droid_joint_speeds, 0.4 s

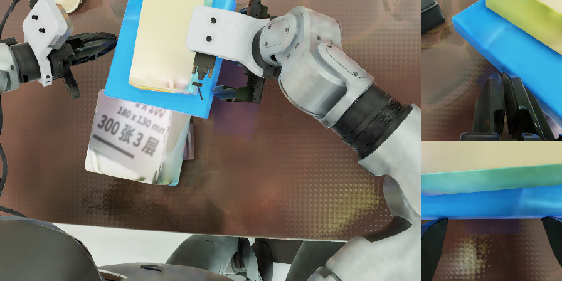R joints -78 -53 47 -3 46 47 50, 308 -23 128, 10 68 -72, 98 -18 -3, 82. L joints -53 70 -18 -6 -47 54 -48, 331 144 138, 41 -64 -65, -83 -56 4, 3. Camera 149 -198 721, 8 30 -95, 7 -95 -30

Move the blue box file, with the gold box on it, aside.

[-0.04, 0.04, 0.06, 0.30, -0.12, -0.19, 0.18, 0.00, -0.24, -0.21, -0.18, 0.24, 0.16, -0.01, -0.05, 0.95]
